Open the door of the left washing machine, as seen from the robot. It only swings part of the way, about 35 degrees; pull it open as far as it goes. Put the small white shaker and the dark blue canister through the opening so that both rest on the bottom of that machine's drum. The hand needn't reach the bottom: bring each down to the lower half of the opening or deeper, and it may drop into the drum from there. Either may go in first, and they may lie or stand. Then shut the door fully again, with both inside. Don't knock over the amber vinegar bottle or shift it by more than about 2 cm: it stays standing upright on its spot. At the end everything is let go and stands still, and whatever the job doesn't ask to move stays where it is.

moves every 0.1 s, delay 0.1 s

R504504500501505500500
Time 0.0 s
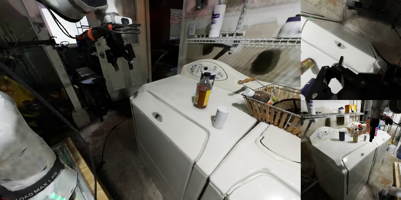C532 R468542377516598491413519546088e397457281

R507508500502510500500
R518518499505525500500
R528528500508537500500
R536538500510548500500
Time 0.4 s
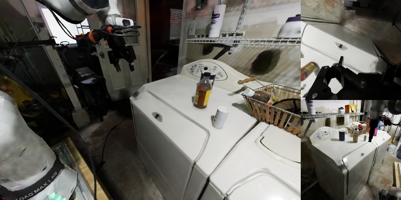C532 R470544377516598491420518557088e398457282

R540544500510555501500
R541546500510558502500
R542546501510560502500
R542546502509561502500
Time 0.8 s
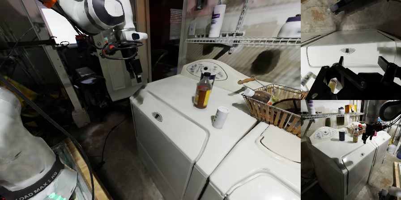C532 R482557375511599493461511591088e403456289

R542546502509562502500
R542545502508562503500
R542544503507562503500
R542541504506559504500
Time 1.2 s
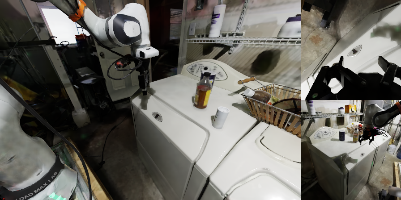C532 R494571373507600496521503598088e413456297

R541539506505556504500
R536533506505548504500
R532528506504541503500
R524519506503530502500
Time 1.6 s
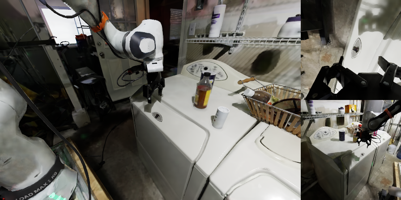C532 R505582372502600498568500573088e425458304

R518512506502522502500
R512505506502514501500
R508501506502509501500
R506499505501505500500
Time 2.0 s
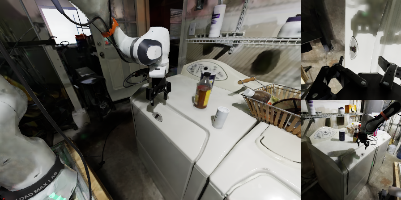C532 R509587372500600499581501558088e431460307

R505498504501504500500
R504498503
R504499503
R503499503
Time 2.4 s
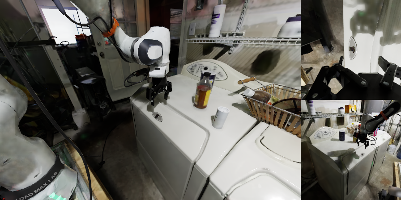C532 R510586373500600499583500556088e431460307

R502500502
hold
hold
hold
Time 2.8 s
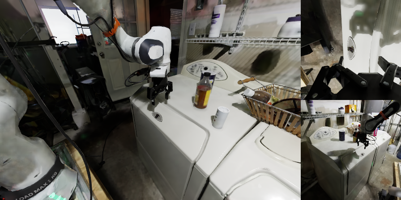C532 R511586373500600500584500554088e432461307

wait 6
R500503499
R501506500
R503515500
R504524500
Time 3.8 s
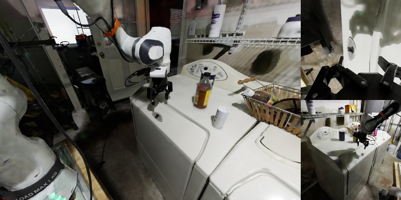C532 R510587373500600500584500554088e432461308

R505532501
R505537501
R504536500
R503532500
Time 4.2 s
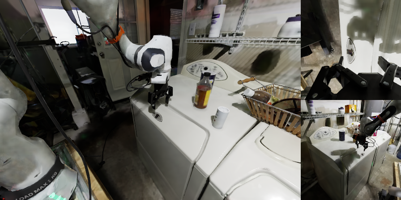C532 R511595374499600500584501554088e436463310

R503523499
R502515499
R500508497
R498503496
